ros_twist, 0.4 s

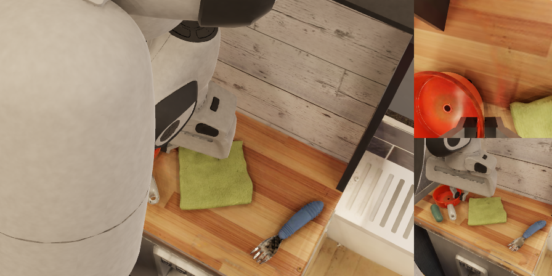R 311 119 27, -15 12 -98, 24 -96 -16, 6. Camera -13 -144 875, 39 22 -90, 49 -87 0

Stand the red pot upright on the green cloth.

twist: {linear: {x: 0.000, y: 0.001, z: 0.006}, angular: {x: 0.01, y: -0.01, z: 0.01}}
gripper: {position: 0.000}
